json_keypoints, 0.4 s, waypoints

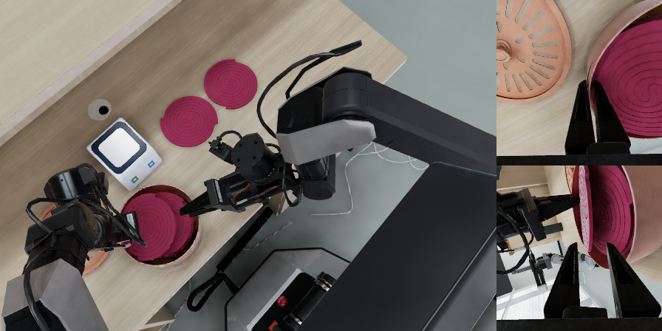R 359 7 92, 52 75 -41, -23 -33 -91, 27. L 442 127 54, 11 -9 -99, -57 -82 1, 3. Camera 171 62 856, 21 -24 -95, -75 -66 0
{"right": {"points": [297.2, -83.5, 140.9, 364.6, 14.7, 113.5, 353.8, -0.9, 70.9]}, "left": {"points": [428.4, 137.3, 172.9, 435.0, 117.5, 54.2, 448.2, 136.4, 54.0]}}

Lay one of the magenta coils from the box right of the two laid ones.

{"right": {"points": [312.8, -60.3, 127.4, 380.0, 37.8, 99.6, 369.6, 22.6, 58.0]}, "left": {"points": [428.4, 137.3, 172.8, 435.9, 118.7, 54.1, 447.4, 135.2, 53.9]}}
